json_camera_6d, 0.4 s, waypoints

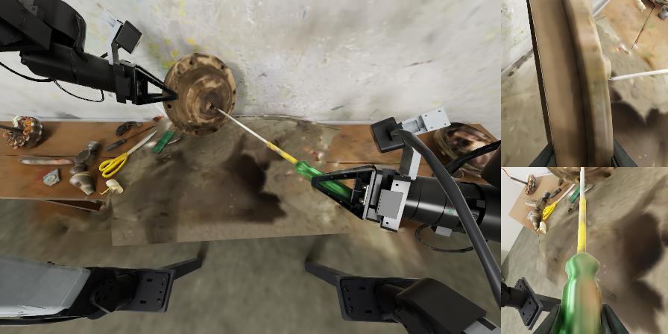R 124 23 240, -79 -15 59, 61 -12 79, 26. L -193 -177 336, 83 2 56, 45 59 -67, 28. Camera 451, -2 -47 -88
{"right": {"position": [0.124, 0.023, 0.240], "rotation": [0.047, -0.981, -0.188, 0.607, -0.122, 0.785], "gripper": 0.026}, "left": {"position": [-0.193, -0.177, 0.336], "rotation": [0.344, -0.808, -0.478, 0.446, 0.589, -0.674], "gripper": 0.028}}

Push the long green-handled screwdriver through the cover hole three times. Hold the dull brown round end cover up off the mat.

{"right": {"position": [0.124, 0.023, 0.240], "rotation": [0.047, -0.981, -0.188, 0.607, -0.121, 0.786], "gripper": 0.000}, "left": {"position": [-0.186, -0.173, 0.326], "rotation": [0.349, -0.802, -0.484, 0.473, 0.597, -0.648], "gripper": 0.000}}
